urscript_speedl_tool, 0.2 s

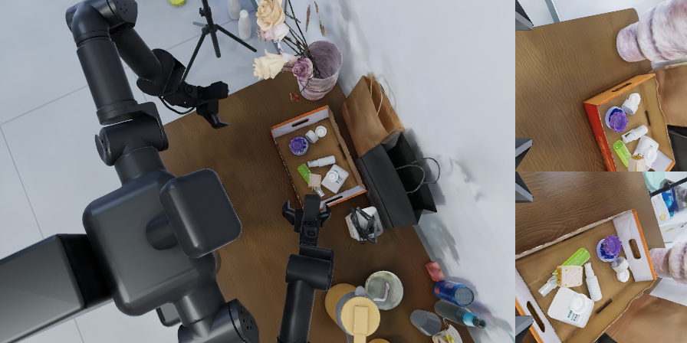R 132 1335 112, 5 75 66, 100 0 -7, 107. L -120 1334 426, 64 77 1, 1 1 -100, 106. Camera 1488, -2 99 16, 100 2 0

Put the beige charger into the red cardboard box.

halt
